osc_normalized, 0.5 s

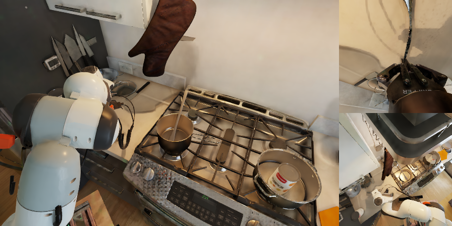R 351 596 43, 9 25 -96, -96 28 -1, 8. Camera 214 -251 788, 40 59 -70, 82 -57 -1

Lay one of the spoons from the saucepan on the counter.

[0.000, 0.000, 0.005, 0.000, -0.008, -0.013, 0.99]
